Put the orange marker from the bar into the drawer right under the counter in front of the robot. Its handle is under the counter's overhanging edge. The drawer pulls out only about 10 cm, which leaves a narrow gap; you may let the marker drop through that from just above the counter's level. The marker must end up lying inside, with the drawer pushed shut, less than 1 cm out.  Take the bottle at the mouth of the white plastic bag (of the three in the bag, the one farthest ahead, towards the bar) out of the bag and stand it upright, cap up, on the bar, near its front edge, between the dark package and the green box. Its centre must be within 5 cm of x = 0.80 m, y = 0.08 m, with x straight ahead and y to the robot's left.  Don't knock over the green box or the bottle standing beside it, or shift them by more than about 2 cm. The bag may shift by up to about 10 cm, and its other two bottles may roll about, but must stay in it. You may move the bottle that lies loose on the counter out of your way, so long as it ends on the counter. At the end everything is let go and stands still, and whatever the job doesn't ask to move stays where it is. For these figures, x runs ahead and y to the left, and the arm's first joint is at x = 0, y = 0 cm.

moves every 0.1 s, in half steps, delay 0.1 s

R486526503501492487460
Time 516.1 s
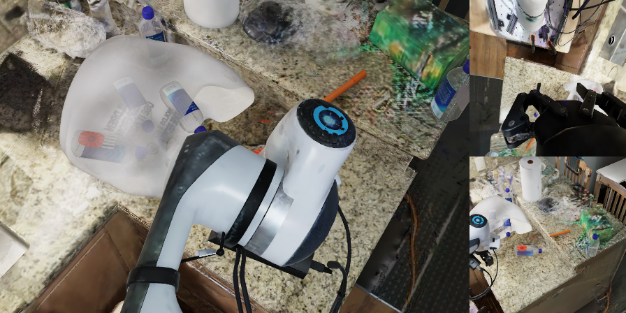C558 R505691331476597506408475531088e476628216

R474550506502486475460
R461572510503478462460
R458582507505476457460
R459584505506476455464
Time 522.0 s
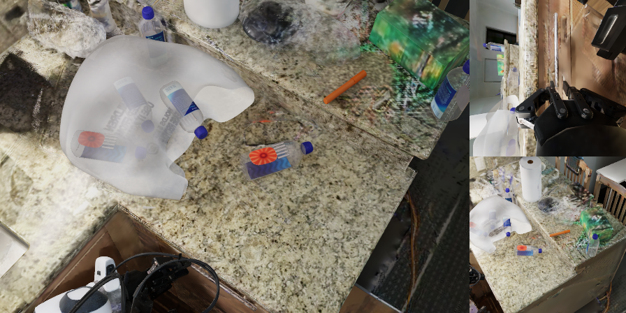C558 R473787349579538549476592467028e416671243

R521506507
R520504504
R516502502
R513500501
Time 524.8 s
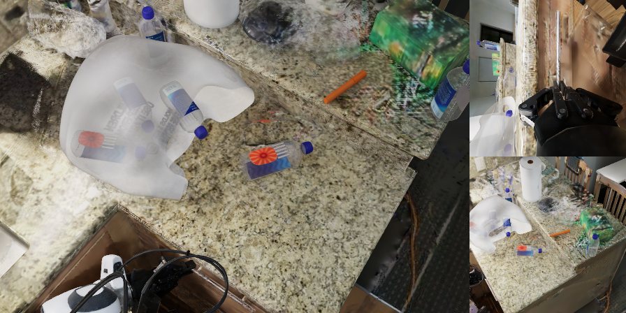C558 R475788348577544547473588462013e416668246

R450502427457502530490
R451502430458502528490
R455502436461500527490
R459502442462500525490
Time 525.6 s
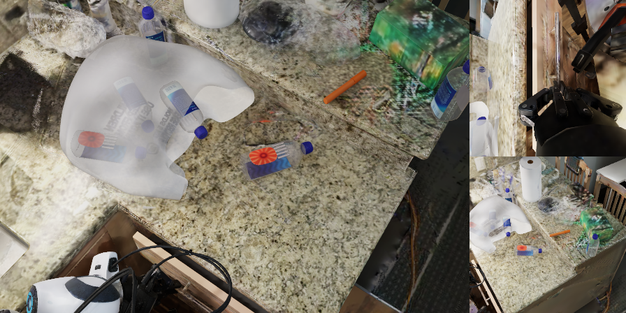C558 R467788336566569529457567440013e427644257

R473502461477496514490
R473502461477496514490
R473502461479498515490
R474502463479498513490
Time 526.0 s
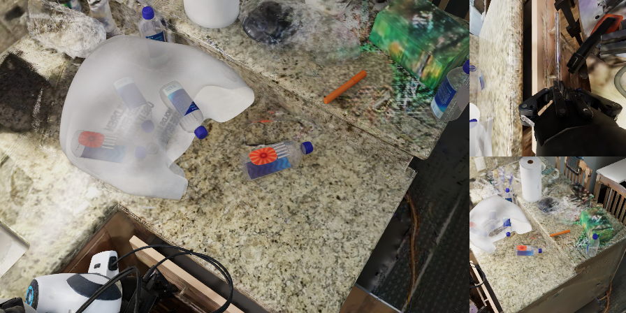C558 R465788334563573525454561436013e430640260

R477502467482498512490
R481502473485498509490
R484502476488498508514
R485502479491496507512
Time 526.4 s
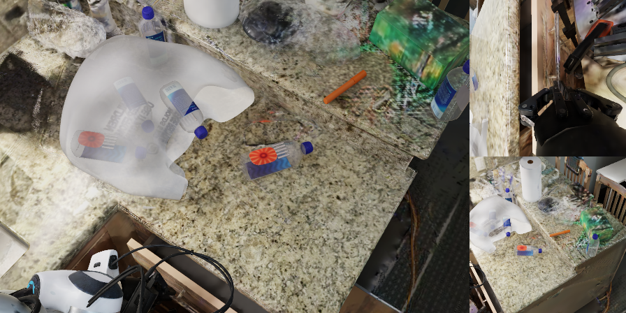C558 R464788332561576521452557433013e433637263

R485502479491496505512
R491500485494498504500
R495500491
R498500495
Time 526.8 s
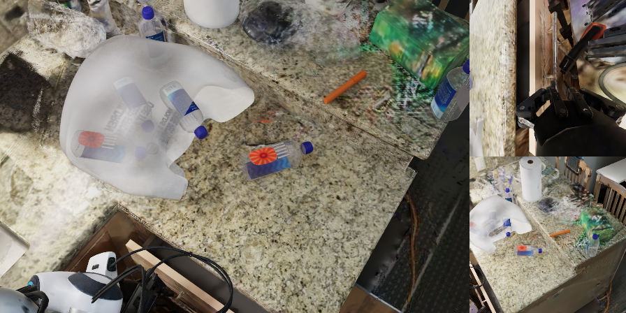C558 R462789330559578520452554431025e434635263

hold
hold
hold
hold
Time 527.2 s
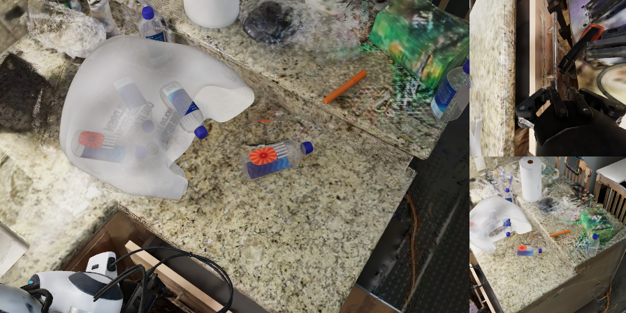C558 R462788329558579519451553430025e436634263

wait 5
R480460496
R460422492497500501500
R466380508491500505500
R486356524484500508500
R508370529481504509500
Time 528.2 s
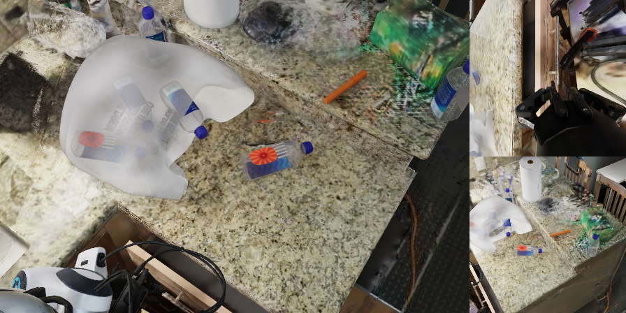C558 R458779331557579521452553430025e444628261

R524398525478506511500e678416562
R530422517480508511500
R528434516484506508500
R542422539491510505521
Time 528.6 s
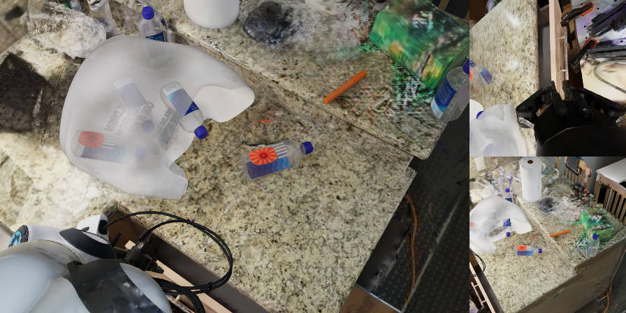C558 R459764336551585511446542427025e465616265

R557402567500516504521
R566398586509522504518
R568400593516526502508
R565410585517526501500
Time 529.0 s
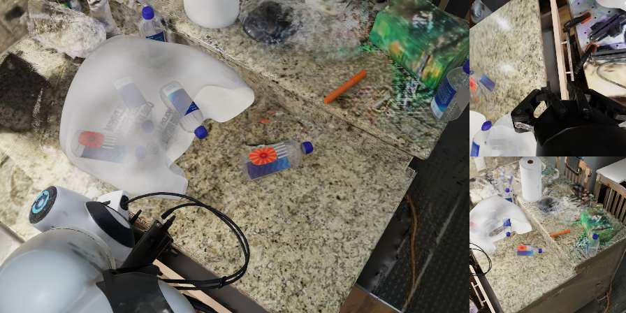C558 R466756342546589503437535431046e471614263

R563420578517528501500
R567424579514528502500
R568428578514530502500
R571428579514530502500
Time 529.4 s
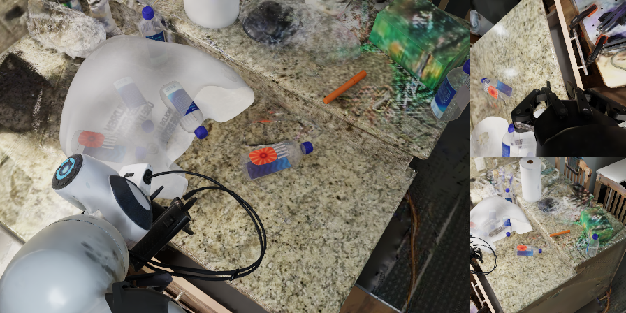C558 R474749352543590503427537443046e471614261

R571428579514532502500
R568430576514532503500
R568430576514532503500
R568434576513534505500
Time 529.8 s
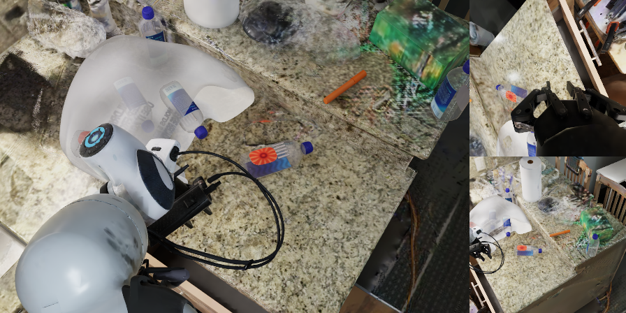C558 R484742362541591503419538456046e472614264

R565436574511534505500
R567440575511536505500
R568442578513538505500
R568444578513538505500
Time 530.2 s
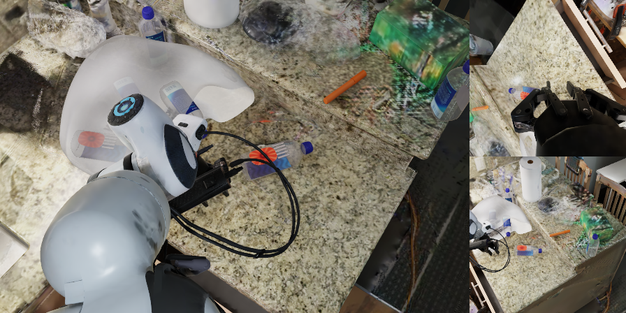C558 R493737371537593502412536470046e475614268

R574444578514538503500
R578446579512538503500
R577448577512536503500
R578450579512536503500
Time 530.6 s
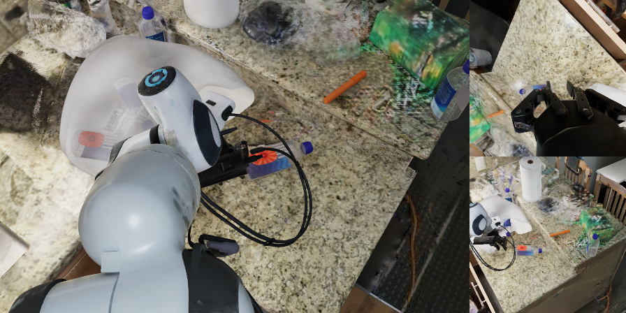C558 R501732381533595502406533488046e480613275

R582452579512538503500
R581452577512538503500
R585454578511538505500
R587456579511538505500
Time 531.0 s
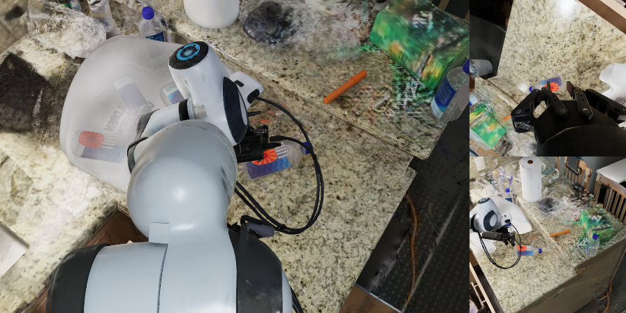C558 R510729391528596503404528505046e489614281

R585458578512538503500
R587460579512538503500
R589462578510538502500
R588464575510538502500
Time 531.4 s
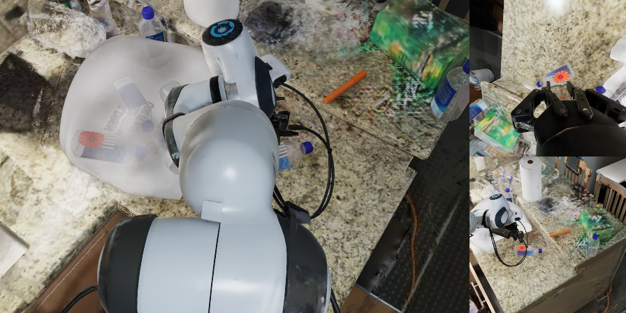C558 R520726401524597505405522522046e499616288

R590464576510538502500
R592464577510540502500
R591464574510538502500e547532549
R593464575510540502500e541534552
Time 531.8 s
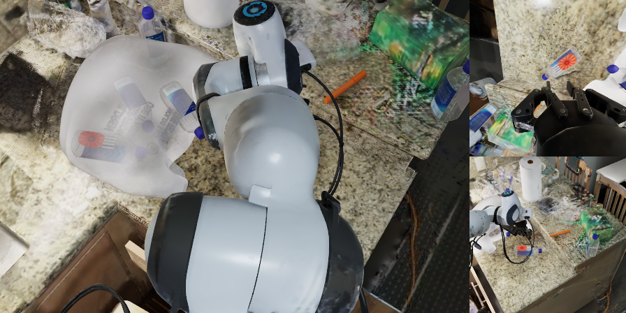C558 R529724411520598507409516539046e508620294

R592464577510540502500
R584464574509538504500
R584466574509538504500
R588470575507536503500
